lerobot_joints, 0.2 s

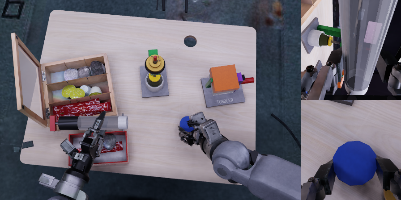R joints -9 32 -62 114 81 -25 30, 432 -106 34, 47 34 -81, 58 -82 0, 54. L joints 96 -44 -8 -129 -123 -26 9, 392 149 201, 95 -26 -15, 18 9 98, 40. Camera 169 -5 1165, 29 3 -96, 9 -100 0
{"right_j1.pos": -8.9, "right_j2.pos": 31.7, "right_j3.pos": -62.1, "right_j4.pos": 114.3, "right_j5.pos": 81.1, "right_j6.pos": -25.4, "right_j7.pos": 30.4, "right_grip.pos": 62, "left_j1.pos": 96.5, "left_j2.pos": -44.2, "left_j3.pos": -8.2, "left_j4.pos": -129.3, "left_j5.pos": -122.7, "left_j6.pos": -25.7, "left_j7.pos": 9.1, "left_grip.pos": 45}

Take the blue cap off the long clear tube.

{"right_j1.pos": -7.4, "right_j2.pos": 32.1, "right_j3.pos": -64.1, "right_j4.pos": 113.8, "right_j5.pos": 81.5, "right_j6.pos": -24.8, "right_j7.pos": 29.9, "right_grip.pos": 76, "left_j1.pos": 96.5, "left_j2.pos": -44.2, "left_j3.pos": -8.2, "left_j4.pos": -129.3, "left_j5.pos": -122.7, "left_j6.pos": -25.6, "left_j7.pos": 9.1, "left_grip.pos": 0}
